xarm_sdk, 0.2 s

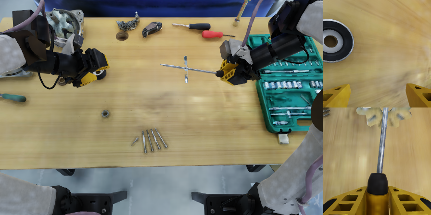R 369 -195 98, -1 66 -75, 100 3 1, 22. L 384 187 89, 35 -56 -75, 17 -75 64, 65. Camera 64 -3 550, 40 -1 -92, 0 -100 1
right.set_servo_cartesian([369.1, -195.1, 97.8, 179.5, -41.3, 92.0])
right.set_gripper_position(196)
left.set_servo_cartesian([384.2, 186.8, 88.6, 139.5, -9.8, 20.9])
left.set_gripper_position(585)

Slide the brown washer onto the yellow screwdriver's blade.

right.set_servo_cartesian([369.1, -195.2, 97.7, 179.5, -41.3, 92.0])
right.set_gripper_position(0)
left.set_servo_cartesian([393.1, 226.5, 105.6, 148.9, -18.8, 16.7])
left.set_gripper_position(581)
